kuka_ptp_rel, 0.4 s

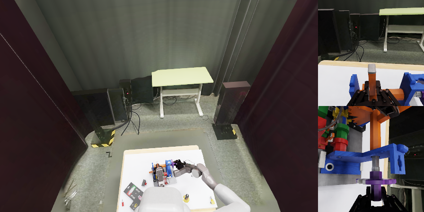R joints 21 48 -51 -86 -22 -9 22, 472 -140 116, 52 59 -62, 72 9 69, 20. L joints -3 2 57 -83 -17 1 63, 443 15 169, 96 12 -26, 13 -99 0, 14. Camera -55 -9 1386, 71 -2 -71, -6 -100 -3

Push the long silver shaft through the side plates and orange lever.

R: PTP_REL {A1 0.01, A2 -0.82, A3 -0.33, A4 -0.54, A5 -0.48, A6 1.24, A7 0.12}
R: GRIP(0.0)
L: GRIP(0.0)
